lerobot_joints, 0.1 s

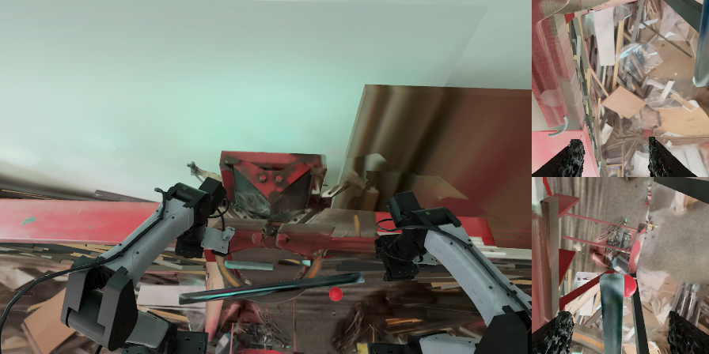R joints 13 78 57 -68 -6 92, 206 -244 103, -3 10 -99, -98 -17 1, 60. L joints -21 85 64 -75 -13 68, 224 268 117, -1 25 -97, -100 -1 1, 41. Camera -90 46 922, 57 3 -82, 6 -100 0
{"right_j1.pos": 12.8, "right_j2.pos": 78.4, "right_j3.pos": 56.6, "right_j4.pos": -68.3, "right_j5.pos": -5.9, "right_j6.pos": 92.2, "right_grip.pos": 64, "left_j1.pos": -20.8, "left_j2.pos": 85.4, "left_j3.pos": 64.4, "left_j4.pos": -74.7, "left_j5.pos": -13.0, "left_j6.pos": 67.5, "left_grip.pos": 44}

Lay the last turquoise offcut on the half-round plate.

{"right_j1.pos": 12.8, "right_j2.pos": 78.4, "right_j3.pos": 56.6, "right_j4.pos": -68.3, "right_j5.pos": -5.9, "right_j6.pos": 92.2, "right_grip.pos": 64, "left_j1.pos": -20.3, "left_j2.pos": 84.1, "left_j3.pos": 64.8, "left_j4.pos": -76.3, "left_j5.pos": -14.7, "left_j6.pos": 68.3, "left_grip.pos": 45}
